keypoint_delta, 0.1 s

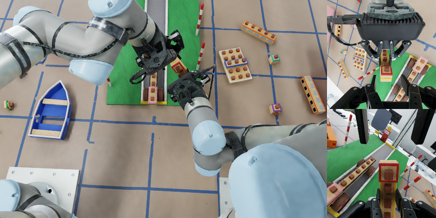R 80 718 430, -13 47 87, 82 -45 36, 32. L 28 621 418, 42 90 16, -82 44 -36, 55. Camera 900, 1 92 39, 100 -1 0

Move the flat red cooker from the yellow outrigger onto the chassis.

R500500500526486511474514489 L497493500496502497503498501
